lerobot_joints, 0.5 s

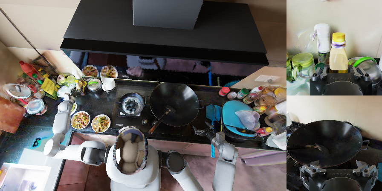R joints -142 49 110 122 54 -31 -50, 297 -453 286, 75 33 -58, 39 -92 -1, 102. L joints 72 -28 -30 -70 -58 8 16, 625 603 137, 94 -2 -35, -2 -100 0, 43. Camera -93 -42 1394, 47 2 -88, 8 -100 2
{"right_j1.pos": -142.3, "right_j2.pos": 48.6, "right_j3.pos": 110.0, "right_j4.pos": 122.1, "right_j5.pos": 53.9, "right_j6.pos": -30.6, "right_j7.pos": -49.7, "right_grip.pos": 100, "left_j1.pos": 71.5, "left_j2.pos": -28.5, "left_j3.pos": -30.2, "left_j4.pos": -70.3, "left_j5.pos": -57.8, "left_j6.pos": 7.9, "left_j7.pos": 16.1, "left_grip.pos": 43}

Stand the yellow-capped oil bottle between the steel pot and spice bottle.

{"right_j1.pos": -142.3, "right_j2.pos": 48.6, "right_j3.pos": 110.0, "right_j4.pos": 122.1, "right_j5.pos": 53.9, "right_j6.pos": -30.6, "right_j7.pos": -49.7, "right_grip.pos": 100, "left_j1.pos": 69.9, "left_j2.pos": -30.0, "left_j3.pos": -28.5, "left_j4.pos": -68.0, "left_j5.pos": -56.5, "left_j6.pos": 6.2, "left_j7.pos": 17.0, "left_grip.pos": 0}
